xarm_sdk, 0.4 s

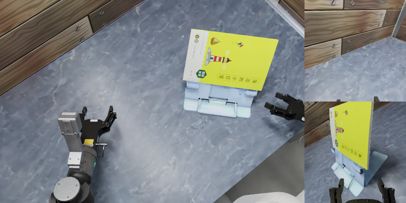R 197 -416 86, 90 26 -35, 6 -86 -50, 70. L 479 26 119, 66 -61 -44, -62 -77 13, 70. Camera 184 52 965, 25 -19 -95, -60 -80 0
right.set_servo_cartesian([196.8, -416.2, 85.5, -124.8, -52.0, -44.9])
right.set_gripper_position(850)
left.set_servo_cartesian([478.7, 26.1, 118.5, 164.0, -62.9, -24.5])
left.set_gripper_position(850)

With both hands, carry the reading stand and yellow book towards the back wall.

left.set_servo_cartesian([452.7, -34.7, 112.1, 158.8, -59.8, -29.5])
